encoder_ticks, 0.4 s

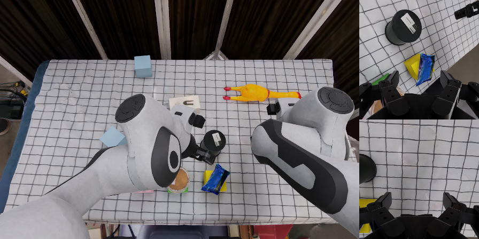R joints -18 -6 6 -152 1 145 -58, 410 -332 148, -1 0 -100, 1 -100 0, 85. L joints -21 -5 -15 -145 -49 142 -17, 354 -90 201, -10 -48 -87, -41 -78 48, 69. Camera 223 -22 838, 37 -1 -93, 0 -100 1
1849,1974,2121,319,2062,3697,1391,85,1809,1986,1872,403,1488,3659,1854,69

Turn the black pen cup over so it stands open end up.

1896,1931,2178,278,2083,3704,1478,85,1837,1966,1937,391,1351,3555,2011,70
